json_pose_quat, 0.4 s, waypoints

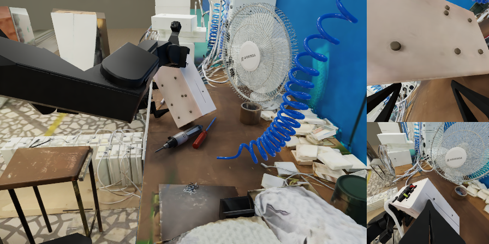R 623 135 277, 65 64 -40, 70 -71 0, 0. L 604 240 95, 93 -31 19, -5 -63 -78, 99. Camera 277 -739 546, 33 81 -48, 93 -37 0
{"right": {"position": [0.623, 0.135, 0.277], "rotation": [0.208, -0.775, -0.316, -0.506], "gripper": 0.000}, "left": {"position": [0.604, 0.240, 0.095], "rotation": [0.226, -0.520, 0.368, -0.737], "gripper": 0.099}}

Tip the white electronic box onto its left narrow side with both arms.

{"right": {"position": [0.625, 0.131, 0.276], "rotation": [0.206, -0.777, -0.315, -0.505]}, "left": {"position": [0.604, 0.244, 0.092], "rotation": [0.225, -0.524, 0.369, -0.734]}}
